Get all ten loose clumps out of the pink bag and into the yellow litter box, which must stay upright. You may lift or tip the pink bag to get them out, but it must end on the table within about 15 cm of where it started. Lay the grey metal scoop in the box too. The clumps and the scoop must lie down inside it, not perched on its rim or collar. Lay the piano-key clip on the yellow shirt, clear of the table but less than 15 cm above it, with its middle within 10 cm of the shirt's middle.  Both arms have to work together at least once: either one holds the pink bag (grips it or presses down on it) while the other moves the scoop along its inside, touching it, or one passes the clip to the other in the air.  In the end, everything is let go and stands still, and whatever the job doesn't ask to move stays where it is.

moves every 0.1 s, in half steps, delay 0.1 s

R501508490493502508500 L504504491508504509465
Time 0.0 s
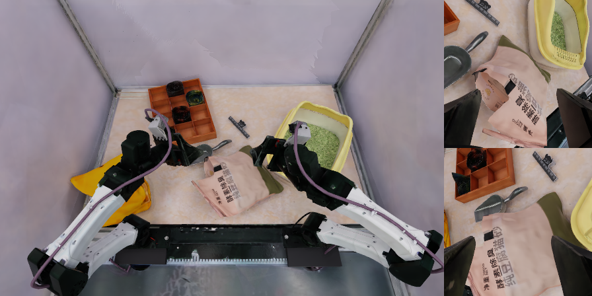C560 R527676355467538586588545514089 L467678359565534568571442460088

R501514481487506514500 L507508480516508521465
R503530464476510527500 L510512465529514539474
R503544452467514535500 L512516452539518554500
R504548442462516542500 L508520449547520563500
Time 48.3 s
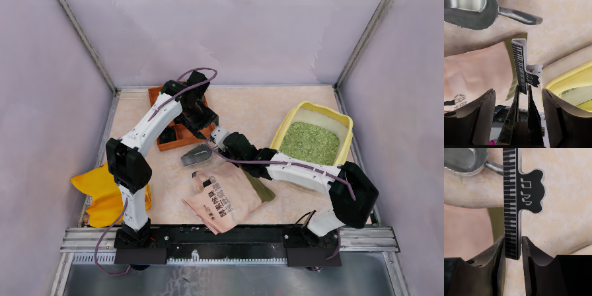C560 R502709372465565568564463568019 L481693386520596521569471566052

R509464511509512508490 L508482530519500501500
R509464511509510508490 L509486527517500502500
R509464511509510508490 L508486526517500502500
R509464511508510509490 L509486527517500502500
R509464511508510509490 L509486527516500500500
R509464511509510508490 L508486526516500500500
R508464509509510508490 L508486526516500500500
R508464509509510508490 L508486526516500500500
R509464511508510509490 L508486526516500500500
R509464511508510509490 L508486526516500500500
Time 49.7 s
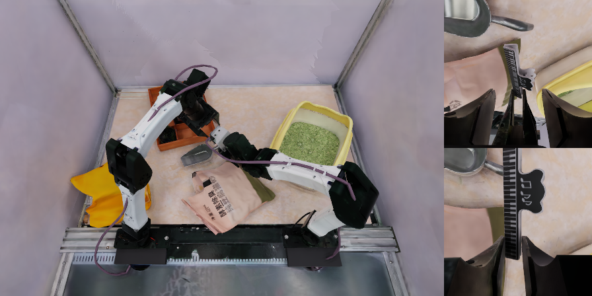C560 R502709373466564568564463567019 L481692389519594527569467565052

R509464511508510509490 L504494507
R509464511509510508490 L503494505
R508464509509510508490 L503494505
R508464509509510508490 L502494503
R509464511508510509490 L502494503
R509464511508510509490 L502494503
R509464511509510508490 L502494503
R508464509509510508490 L504510502
R508464509508510509490 L504524502501498497500
R509464511508510509490 L503552501497496495500
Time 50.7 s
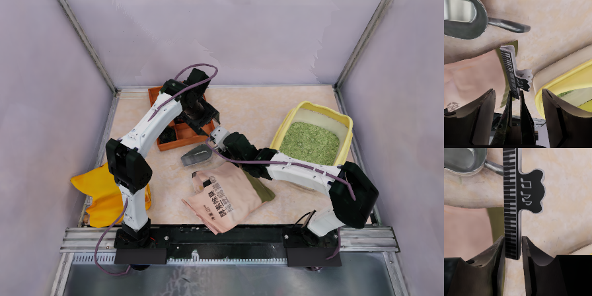C560 R502709373466564568564463567019 L482692390520594529569466564052

R509464511508510509490 L501576497494494494500
R508464509509510508490 L503574501495494491500
R508464509509510508490 L509556508500494488500
R508464509509510508490 L516532516505496488500
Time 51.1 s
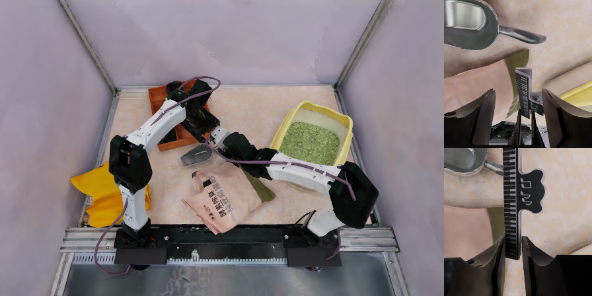C560 R502709373466564568564463567019 L481707389518596524568471567052

R509464511508510509490 L514522517506496490500
R509464511508510509490 L511516512504496491500
R509464511509510508490 L507518505501498493500
R508464509509510508490 L503518501
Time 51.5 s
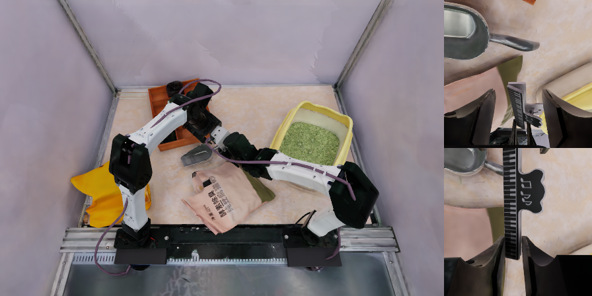C560 R502709373466564568564463567019 L483709391521594528567466566052

R508464509508510509490 L502516499
R509464511508510509490 L502514495496498498460
R509464511509510508490 L501516493495498498460
R508464509509510508490 L498514492493498499460
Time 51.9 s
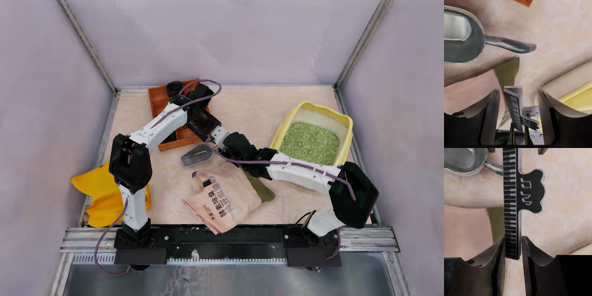C560 R503709373467564569565462566019 L484709392521593529566464566019

R504466507508508509490 L496514493495498498481
R504466507508508509490 L496514493495498498482
R504466507508508509490 L498514492495500498482
R504466507508508509490 L498514492495500498490
R504466507508506509490 L498514492495500498490
R504466507508506509490 L496514493495500498490
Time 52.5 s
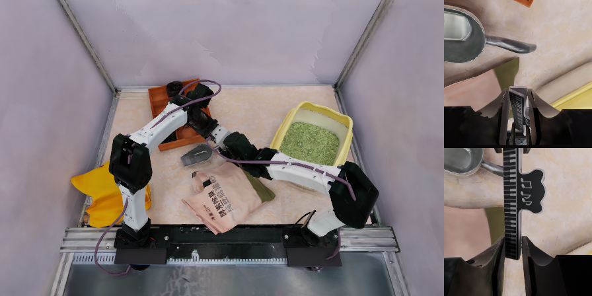C560 R503709373467564569565463566019 L484709392522593529566464566019

R502468508507506508490 L496514493493500499490
R500470509507506508490 L496514493
R500470509507506508490 L495514491
R500470509507506508490 L493514492
R500470509507506508490 L494514494
R500470509507506508490 L493514492
R499470510507506508490 L494514494
R499472510507506508490 L493514492
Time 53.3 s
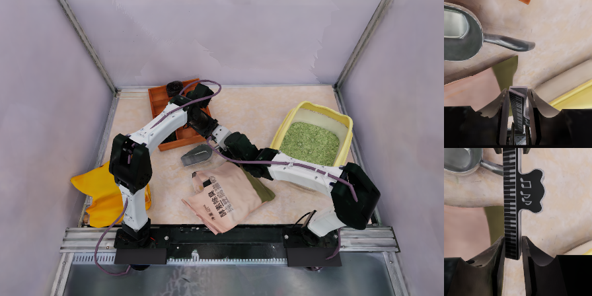C560 R503708373467564569565463566019 L485709392523593528565464567019

R497474511507506508490 L493514492
R497474511507506508490 L492516493
R497474511507506508490 L492516493
R497474511507506508490 L492516493
R497474511507506508490 L492516493
R497474511507506508490 L492516493
R495476512507506508490 L492516493
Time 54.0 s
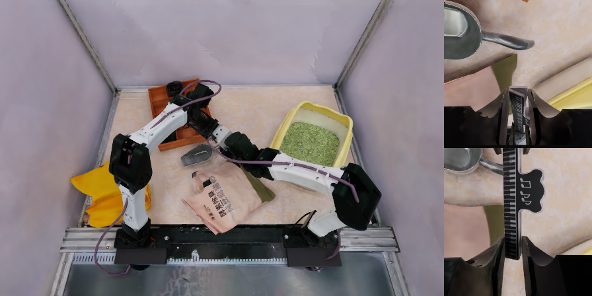C560 R504708372467564569565463566019 L485709392524593528565463566019

R495476512507504508490 L490516494
R495478512507504508490 L490516494496498505490
R493478513507504508490 L490514494496498505490
R493476513507504508490 L491514496496498505490
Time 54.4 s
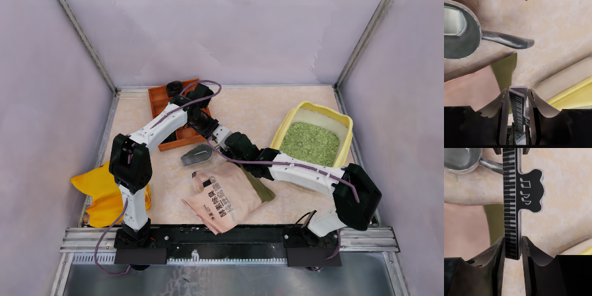C560 R504708372467564569566463566019 L485709392525593527565463566019

R493476513507504508490 L489514497496498505490
R493476513507504508490 L489512497497498506490
R493476513507504508490 L488514495496498505490
R493476513507504508527 L489514497496498505490
R493476513507504508527 L489514497497498506490
R493478513507504508524 L489512497497498506490
R496500505 L492504498
